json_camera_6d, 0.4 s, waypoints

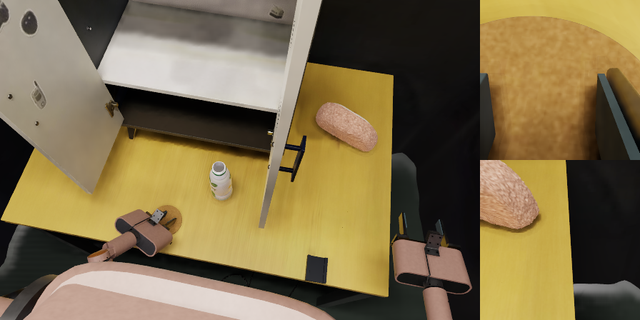R 430 149 872, 19 -68 71, 98 17 -11, 78. L -224 181 1140, 39 -17 90, 81 54 -25, 31. Camera 1132, 0 -42 -91
{"right": {"position": [0.430, 0.149, 0.872], "rotation": [0.047, -0.715, -0.698, 0.980, 0.168, -0.106], "gripper": 0.078}, "left": {"position": [-0.224, 0.181, 1.140], "rotation": [0.443, -0.824, -0.352, 0.806, 0.539, -0.247], "gripper": 0.031}}

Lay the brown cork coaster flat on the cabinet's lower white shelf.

{"right": {"position": [0.430, 0.149, 0.872], "rotation": [0.047, -0.715, -0.698, 0.980, 0.168, -0.106], "gripper": 0.077}, "left": {"position": [-0.256, 0.236, 1.119], "rotation": [0.448, -0.830, -0.333, 0.810, 0.534, -0.242], "gripper": 0.030}}
